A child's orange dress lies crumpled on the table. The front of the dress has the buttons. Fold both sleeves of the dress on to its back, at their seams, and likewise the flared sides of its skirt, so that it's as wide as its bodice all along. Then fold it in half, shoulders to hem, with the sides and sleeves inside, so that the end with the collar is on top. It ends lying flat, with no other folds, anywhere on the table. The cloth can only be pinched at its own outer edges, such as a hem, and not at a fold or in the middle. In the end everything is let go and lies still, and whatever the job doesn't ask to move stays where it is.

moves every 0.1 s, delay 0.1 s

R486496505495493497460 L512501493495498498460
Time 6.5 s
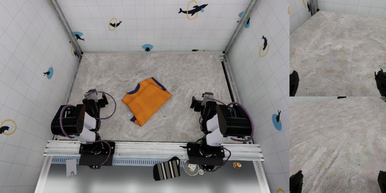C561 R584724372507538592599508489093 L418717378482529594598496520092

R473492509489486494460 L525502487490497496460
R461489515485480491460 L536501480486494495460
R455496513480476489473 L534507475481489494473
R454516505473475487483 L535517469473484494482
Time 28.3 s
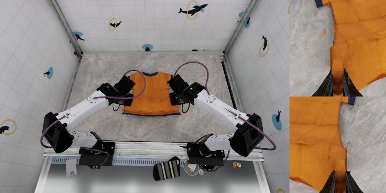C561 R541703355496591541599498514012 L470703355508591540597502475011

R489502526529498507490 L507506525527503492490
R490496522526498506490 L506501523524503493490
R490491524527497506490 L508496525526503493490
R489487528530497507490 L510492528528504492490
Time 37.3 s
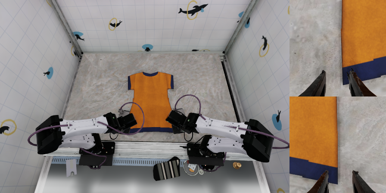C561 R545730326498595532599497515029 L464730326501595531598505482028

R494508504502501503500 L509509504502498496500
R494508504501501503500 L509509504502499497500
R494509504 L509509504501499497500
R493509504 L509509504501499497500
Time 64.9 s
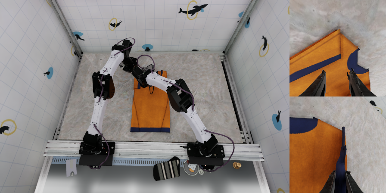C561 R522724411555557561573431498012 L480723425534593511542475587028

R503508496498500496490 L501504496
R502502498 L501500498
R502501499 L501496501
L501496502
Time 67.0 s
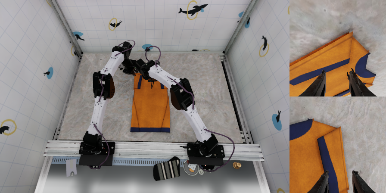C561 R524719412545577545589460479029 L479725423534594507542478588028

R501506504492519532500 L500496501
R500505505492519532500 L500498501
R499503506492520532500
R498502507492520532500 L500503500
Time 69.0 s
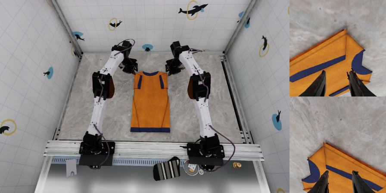C561 R535725422471595511541522411029 L480723424535593509542476588028

R488491505502499508500 L500504499
R492492503502499506500 L500503499
R494493503502499504500 L499503499
R497495503 L500503499
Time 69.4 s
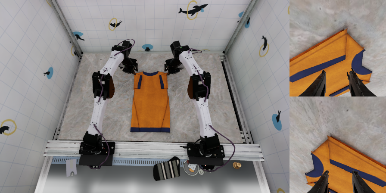C561 R533724423465593512540526412029 L480723424535593509542476588028

R500496501 L500503499
R501496501 L500503499
R501497500 L499503499
R501497500 L500503499
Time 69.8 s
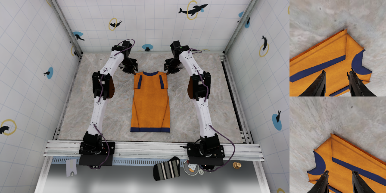C561 R532724423464592512540527412029 L480723424535593509542476588028

R501497500 L500503499
R501497500 L500503499
R501497500 L499503499
R501497500 L500503499
R501497500 L500503499
R501497500 L500503499
R501497500 L499503499
R501497500 L500502499
R501497501
R501497501
R497504504502500500500 L503508504501500500500
R493509507503500501500 L507513508502500499500
R491513508503501501500 L509516511504499498500
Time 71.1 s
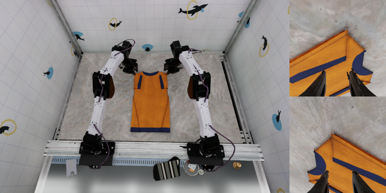C561 R532724424464592513540528413029 L480725424535593509542476588028

R490516507 L509514511504499498500
R490518504 L510510510504499498500
R490519503 L511503511505499498500
R491523502 L511503508504499498500
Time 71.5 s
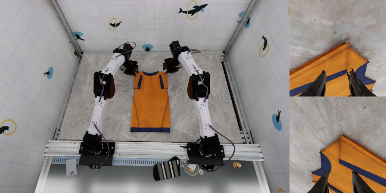C561 R530724426463591516539532414029 L480730427535593511541474587028

R494523501 L509503505
R494526501 L509504503
R494529500 L509505504
R493532500 L510506503
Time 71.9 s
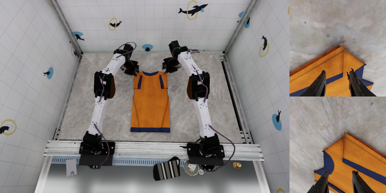C561 R529724427462591518539533414029 L481732428536593512541472587028

R494532500497500499500 L509505502
R495531498496500499500 L508502502
R497530497496500499500 L507500502
R498530496495500498500 L507499501
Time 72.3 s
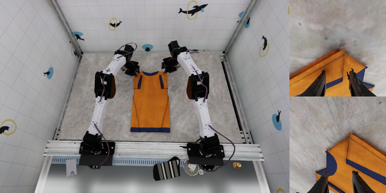C561 R528725428462590519539535415029 L482733428536592512541472587028

R498530495495500498500 L507499501
R498528495495500498500 L507500501
R498525495495500499500 L506500501
R499519496496500499500 L504500501
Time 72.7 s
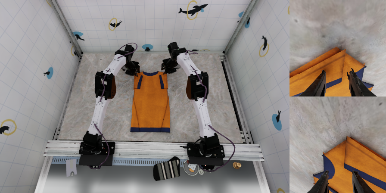C561 R527730427462591517539532414029 L483733428536592513541472587028

R500509498
hold
R500498500
R500498500
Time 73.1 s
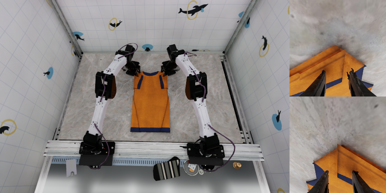C561 R527733427463592515539530413029 L484733428537592513540472587028

R500498500
R500498500
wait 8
R500500500500500500495 L499501500500500500495
R500501500500500500495 L500502499500500500495
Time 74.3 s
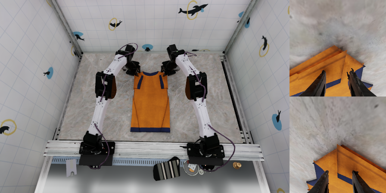C561 R527733427463592515539530413027 L484733428537592513540472587027

R500501500500500500495 L500502499500500500495
R500501500500500500495 L499502500500500500495
R500501500500500500495 L499502499499500501495
R500501500500500500495 L499502498499500501495
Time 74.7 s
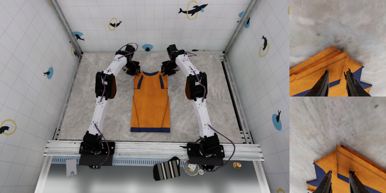C561 R527733427463592515539530413020 L484733429537592514540471587020

R500501500500500500495 L499501498499500501495
R500501500500500500495 L499501497499500500495
R500501500500500500495 L499501497499500500495
R500500500501500500495 L499501497499500500495
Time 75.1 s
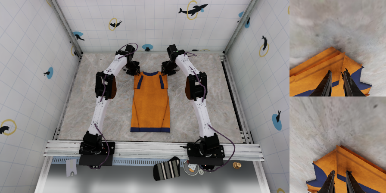C561 R527733427463592514539530413013 L484734429537592514540471587014

R500500501501500500495 L499501497499500500495
R500498501501500500495 L499500498499500500495
R500498501500500500495 L499500498499500500495
R500498500500500500495 L499500498499500500508
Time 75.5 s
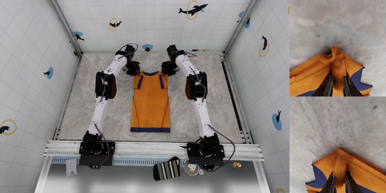C561 R527733427463592515539530413012 L484734429537592514540471587013

R500498501501500500508
R500489502508501500490 L499490500506500501490
R499479503515501500489 L499480503513499502490
R499466507522502499490 L500467505519499503490
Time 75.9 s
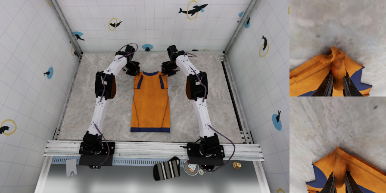C561 R528733425462591518539533414011 L484734428537591516540468586012

R498454514527502498490 L501454510523499504490
R497441525531502498490 L502439521528499504490
R498431532534503498490 L503426531533498503490
R499442530527503499490 L503430532529499502490
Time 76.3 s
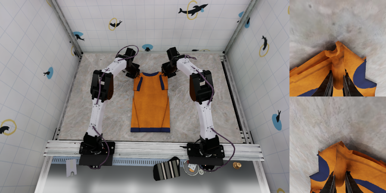C561 R527725425466587535540547421011 L483730425532591527542461582012

R501443531526503499490 L502425536531499501490
R502442532527503498490 L502423539532499501490
R503452525522502498490 L501434532527499501490
R503442529524501498490 L502425536529500500490
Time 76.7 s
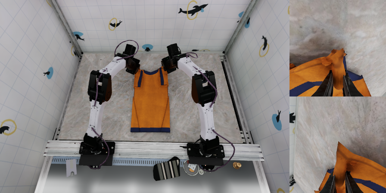C561 R527715432468580551539560430011 L484719432530585543542447574012

R502432536526501499490 L503418540532500500490
R502440531523501499490 L503425535529500499490
R502446526520501500490 L503429529525500499490
R503441529521501499490 L504416534529500499490
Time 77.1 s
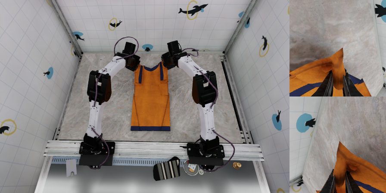C561 R527708437470574560539567437011 L484714437529580553542440568012

R503446525518501499490 L504420530526501499490
R503448523517501500490 L504423528525501498490
R504445527519501499490 L504416532528501498490
R505454523516501498490 L503422528526500498490
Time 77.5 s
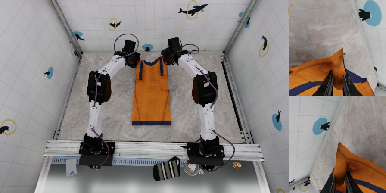C561 R527701441470569566539572443012 L485709441529575559543434562012

R505457521515501499490 L502425526524500498490
R506455527518501498490 L502417531528500499490
R506464523516501498490 L501421528526500499490
R505466522515501498490 L501425525524500499490
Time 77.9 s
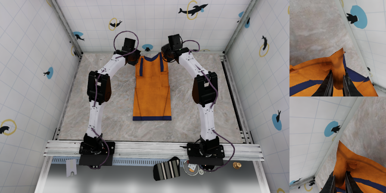C561 R527691445470562572540577451012 L486701446530568567543428554012

R506460528519501498490 L501422530527500499490
R506465525516501498490 L500429526524500499490
R505467524515501499490 L500433524522500499490
R507478518511502499490 L499448518518500499490
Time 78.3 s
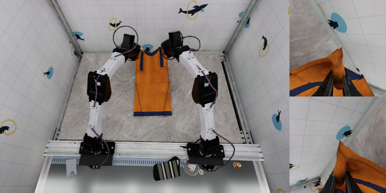C561 R526685448469556577541581458012 L487692450531561573543423546012

R508487516509502499490 L498457515515499500490
R508489515508502499490 L498459514514499500490
R508490515508502498490 L498460514514499499490
R507491512506502499490 L498463512513499499490
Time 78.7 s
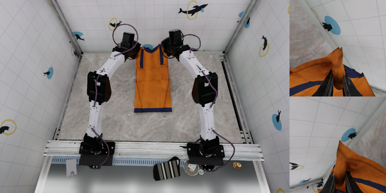C561 R527684450470553579541582460012 L487688451531557576544421542012

R505491508505501499490 L498473509509499499490
R502491504503500500490 L498481505506499499490
R500493502 L498486502504500499490
R499496500 L499494500
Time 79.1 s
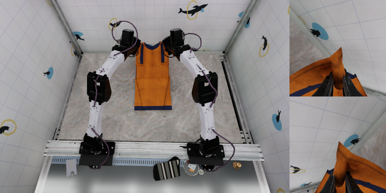C561 R528681452471550582542583464012 L487683454531551580543417536012

L499497498
R499504499 L500498497
R500504499 L500499497
R499504499 L500499497
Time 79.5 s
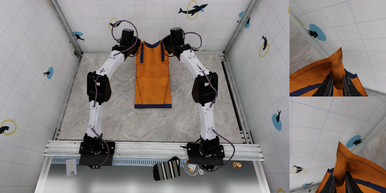C561 R528680452471549582542584464012 L487682454531550581543417535012

R499504499 L500499497
R499503499 L500499497
R500502499 L500499497
R499501498 L500499498
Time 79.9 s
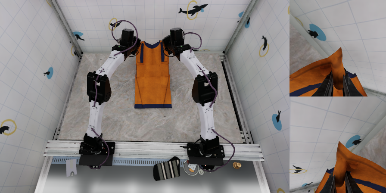C561 R528681452471550582542583464012 L487682454531550581543417535012

R499501498 L500501498
R500501498 L501502499
R500501498 L501503499
R500501498 L501502499
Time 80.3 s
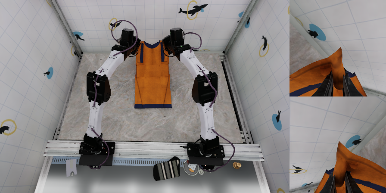C561 R528681452471550582542583464012 L487682453531550581543417535012

hold
hold
hold
hold
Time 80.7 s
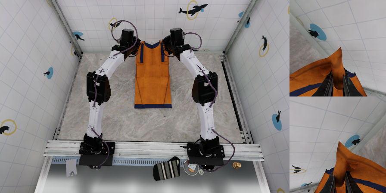C561 R528681452472550582542583463012 L487682453531550581543417535012

hold
R500502485504501500490 L501502485503499500490
R501504471507502500490 L502504471506498500490
R502499459511502501490 L502502462510497500490
R499469475517503502490 L506486478513497499490
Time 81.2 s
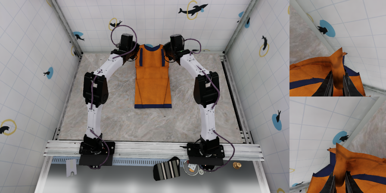C561 R531696443474558577544578456012 L485689443530554579545419538012

R495451479524502504490 L508480481518496498490
R495451477527503504490 L505483479520495498490
R499466464525503503490 L501493468520495499490
R499469476521503502490 L503489480517496499490
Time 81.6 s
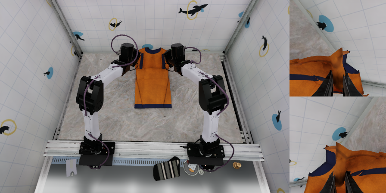C561 R530693432474547584543584467012 L486689432530544585544415528012

R499467477520504502490 L503484482517495499490
R500466474519505501490 L502484479517494499490
R501472462517506500490 L501492467515493500490
R500471473515505501490 L502492477512494500490
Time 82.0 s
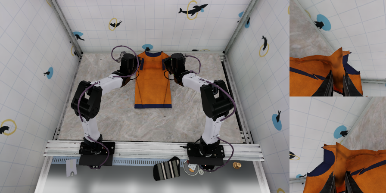C561 R530694422476540589543586473012 L487689422529534590543412519012

R501474474513506501490 L501492478510493500490
R503480471511507501490 L498496476508492500490
R504488460509507500490 L497504466505491501490
R502485471508506501490 L499502476504493500490
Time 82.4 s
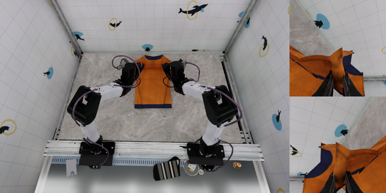C561 R529695412479536591545586476012 L488690411526529592544412515012

R503485473508507503490 L498504477504492499490
R504489471508508504490 L496507474503491498490
R504497460507508503490 L496514465502491499490
R504493471507507504490 L497509475502492498490
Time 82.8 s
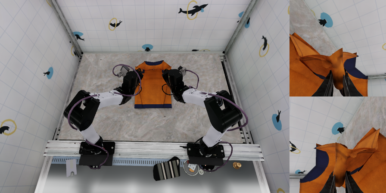C561 R528698402482535592545586476012 L488693401523528593545412515012

R505492473507508504490 L496509477503491497490
R506494472507509505490 L495512476502490497490
R505502462506508504490 L496519467501490498490
R505498473506507505490 L496513477502492498490
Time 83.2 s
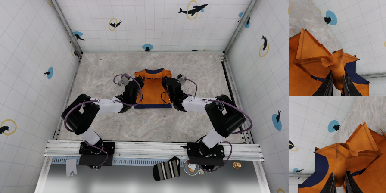C561 R528702391485535593545586475012 L489698391520527594545412516012

R507500476507508505490 L494515478502491497490
R507502475507508506490 L493518478502490497490
R506510467506508505490 L495525470502491497490
R505504476506507505490 L495519479502492497490
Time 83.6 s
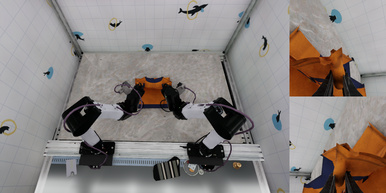C561 R528708382488534593544586474012 L489703382517526595544412516012

R507506479506508505490 L493524481501491498490
R507511479506509505490 L493530481501490498490
R507522473504508504490 L495540475499491500490
R507519479503507503490 L494535481499492500490
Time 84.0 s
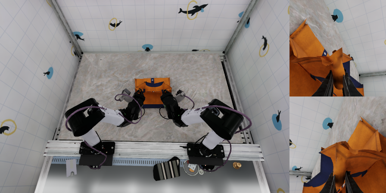C561 R527713375490532594542587475012 L489709374515525596541410517012

R508513485504508504490 L492529487500491499490
R507509489505508505490 L492526491501491499490
R507512489504508504490 L493529490500491500490
R508512489503507503490 L493527491500492501490
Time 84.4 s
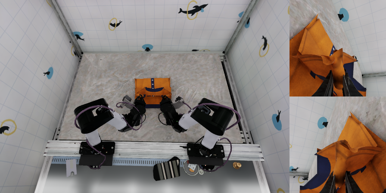C561 R527720371493531595540588474012 L489715370512524596539410518011

R508508491503507504490 L492523492500492501490
R508506492503506503490 L491521493500493501490
R508506492503505502490 L491521493500494502490
R508506492502505502490 L491522494499494503490
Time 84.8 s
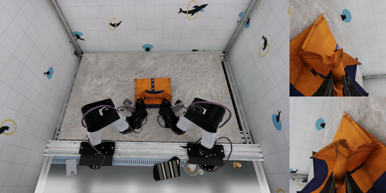C561 R527722369495530595537589474012 L489718369510523597536408518011

R507507492502505501490 L492522494499494503490
R507506492502505501490 L492522493499494503490
R508505493502504500490 L492520494499495504490
R508502495502504501490 L492517496499496504490
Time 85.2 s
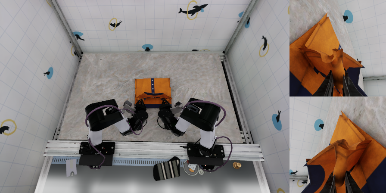C561 R527725368496529596536590474012 L489720367508523597535408519011

R508500496502503500490 L492515498499496504490
R507501495501503500490 L492515498499496504490
R508501495501503499490 L492516497499496505490
R508502495501503499490 L492516497499496505490
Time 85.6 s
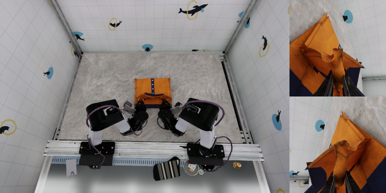C561 R527724368497528596535590474012 L489721367508523597534408519011

R507501496 L493513497499497505490
R504501498 L495507498500498503490
R502500499 L497503499
L498502500
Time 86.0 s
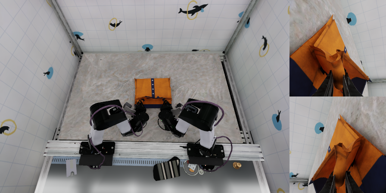C561 R529725367499528596535590474011 L487724367504523597537409520011

hold
hold
hold
hold
